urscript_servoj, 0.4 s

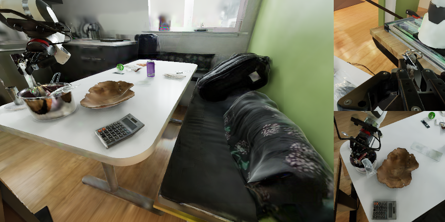R joints 26 32 13 -110 -20 73 -8, 305 141 194, -55 -77 -33, -82 57 4, 16. Camera 262 -508 314, 67 55 -50, 65 -76 3
servoj([0.4581, 0.5644, 0.2228, -1.9187, -0.3485, 1.2654, -0.1467])
rq_move(209)

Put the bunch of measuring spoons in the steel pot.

servoj([0.4583, 0.7058, 0.2020, -1.8457, -0.3402, 1.2858, -0.1255])
rq_move(255)
